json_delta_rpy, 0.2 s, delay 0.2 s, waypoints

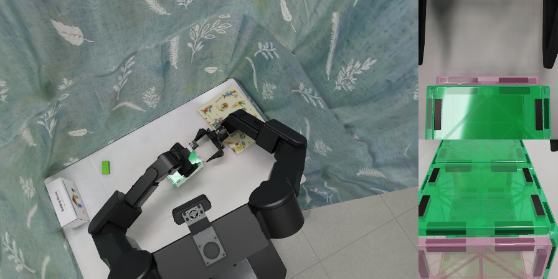R 344 -131 66, -20 95 -22, 98 20 1, 99. L 325 -70 125, 12 -50 -86, -98 -22 0, 82. Camera 35 -16 1291, 26 -13 -96, -45 -89 0

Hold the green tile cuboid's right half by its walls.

{"right": {"position": {"x": -0.5, "y": -3.9, "z": -2.0}, "rotation": {"roll": -1.0, "pitch": 0.0, "yaw": 0.3}}, "left": {"position": {"x": 1.7, "y": 2.8, "z": -5.9}, "rotation": {"roll": 1.1, "pitch": 0.2, "yaw": 0.4}}}
